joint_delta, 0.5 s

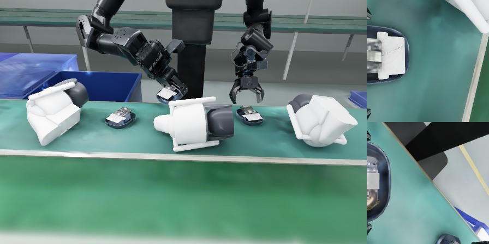R joints -7 -38 45 -117 23 3 87, 210 -59 121, -40 42 -82, 69 72 3, 100. L joints 49 17 0 -137 47 45 41, 206 240 59, 51 10 -85, 28 -96 5, 106. Camera 1089 -19 512, -85 -1 -52, -2 100 2

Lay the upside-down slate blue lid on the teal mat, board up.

R437563695595737475454482 L505527481525515462539501
